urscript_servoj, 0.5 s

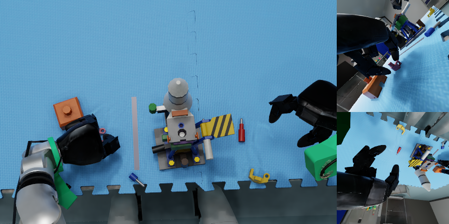R joints -33 -75 36 25 7 -43 20, 285 -210 188, -15 34 -93, 67 73 16, 55, tips -5 49 136, -7 113 134, -43 38 56. L joints -50 37 -72 70 86 -18 79, 338 170 32, 63 -11 -77, 15 99 -2, 30, tips 10 -68 133, 8 -103 135, -37 -38 67. Camera 79 29 1040, 29 -2 -96, -7 -100 0
servoj([-0.5840, -1.3043, 0.6287, 0.4363, 0.1181, -0.7430, 0.3499]) # right
rq_move(123) # right
set_thumb([-0.005, 0.049, 0.136]) # right
set_index([-0.007, 0.113, 0.134]) # right
set_middle([-0.043, 0.038, 0.056]) # right
servoj([-0.8703, 0.6460, -1.2618, 1.2203, 1.4985, -0.3101, 1.3872]) # left
rq_move(180) # left
set_thumb([0.010, -0.068, 0.133]) # left
set_index([0.008, -0.103, 0.135]) # left
set_middle([-0.037, -0.038, 0.067]) # left

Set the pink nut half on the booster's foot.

rq_move(109) # right
set_thumb([-0.005, 0.050, 0.136]) # right
servoj([-0.8877, 0.6147, -1.2833, 1.2870, 1.4969, -0.3076, 1.4276]) # left
rq_move(255) # left
set_thumb([0.012, -0.080, 0.129]) # left
set_index([0.011, -0.091, 0.130]) # left
